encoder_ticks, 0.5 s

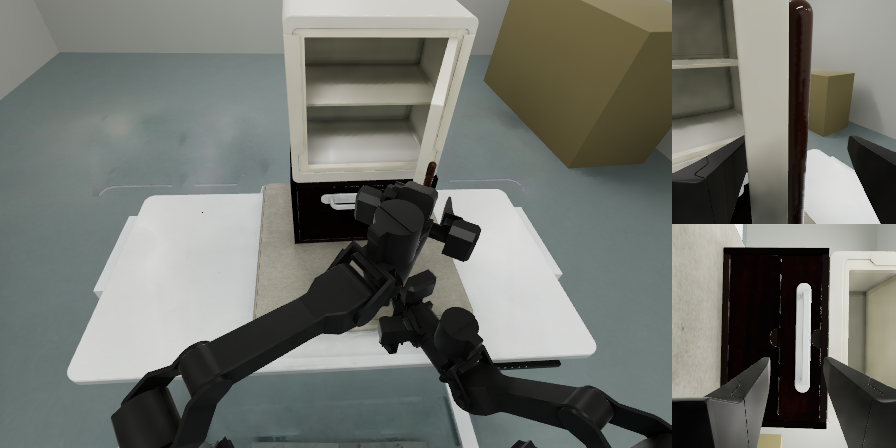R joints 34 77 19 55 7 -90, 330 -57 177, 90 44 -4, 3 2 100, 34. L joints -53 87 78 9 -25 0, 348 -88 391, 88 -47 0, -47 -88 0, 62. Camera -101 74 778, 70 -2 -71, 0 -100 3
2434,2925,2270,2678,2132,1023,34,1447,3033,2935,2148,1766,2052,62

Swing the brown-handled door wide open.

2434,2925,2270,2678,2132,1023,36,1415,3076,2978,2150,1764,2052,63
